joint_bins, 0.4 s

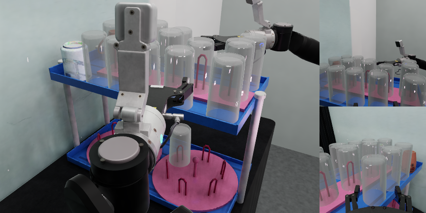R joints 3 56 2 -124 65 23 15, 466 -163 392, 73 68 1, 68 -73 0, 71. L joints 2 62 -20 -111 -69 27 -56, 397 181 421, 34 -94 0, -94 -34 0, 71. Camera 165 589 631, 44 -75 -49, -86 -50 0

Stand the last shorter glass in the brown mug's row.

99 134 141 162 116 95 191 255 128 128 128 128 128 128 128 255
